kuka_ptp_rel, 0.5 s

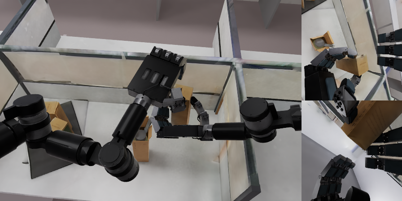R joints 25 65 -49 -105 23 7 -34, 504 -129 354, 94 2 34, 3 -100 -3, 44, tips -111 -58 136, -122 -126 130, -87 -134 131, -60 -148 126. L joints -154 -95 -7 85 -149 84 -73, 458 -94 441, 12 -11 -99, 95 30 9, 90, tips -110 51 140, -141 152 136, -115 172 135, -91 191 128. Camera 1 -61 1032, 59 5 -81, 9 -100 0

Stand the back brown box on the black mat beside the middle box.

R: PTP_REL {A1 3.33, A2 -3.58, A3 1.03, A4 -4.43, A5 -0.57, A6 -5.74, A7 -4.40}
R: GRIP(41.8)
L: GRIP(89.2)
